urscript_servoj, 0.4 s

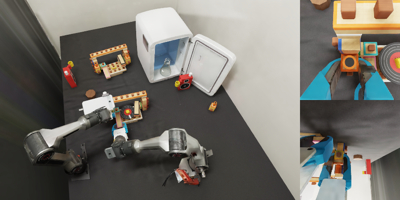R joints 69 114 -79 -47 57 56, 223 109 37, 62 16 -77, -25 97 0, 29. L joints 24 81 -51 32 56 57, 270 170 72, 48 12 -87, 22 -97 -1, 29. Camera -191 -45 1030, 51 -3 -86, -3 -100 1
servoj([1.2091, 1.9899, -1.3832, -0.8165, 0.9979, 0.9730]) # right
rq_move(199) # right
servoj([0.4129, 1.4093, -0.8889, 0.5579, 0.9740, 0.9917]) # left
rq_move(200) # left

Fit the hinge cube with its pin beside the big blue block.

servoj([1.2230, 1.9873, -1.3755, -0.8211, 1.0066, 0.9818]) # right
rq_move(255) # right
servoj([0.3634, 1.3920, -0.8725, 0.5568, 1.0063, 0.9199]) # left
rq_move(255) # left
